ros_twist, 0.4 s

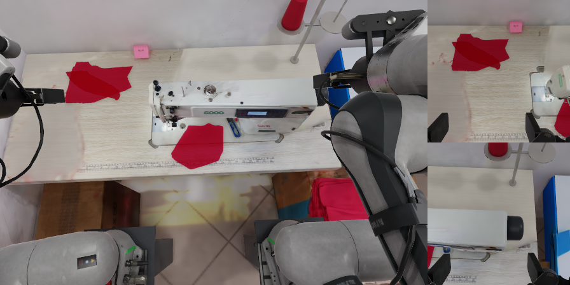R 353 -333 399, 48 -2 -88, 3 -100 4, 89. L 350 330 389, 48 -2 -88, -2 -100 1, 89. Camera 47 -31 896, 33 -3 -94, -6 -100 1

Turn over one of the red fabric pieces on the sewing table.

right_twist: {linear: {x: 0.000, y: 0.000, z: 0.000}, angular: {x: 0.00, y: 0.00, z: 0.00}}
right_gripper: {position: 0.089}
left_twist: {linear: {x: 0.125, y: 0.012, z: -0.131}, angular: {x: -0.10, y: 0.15, z: 0.63}}
left_gripper: {position: 0.089}
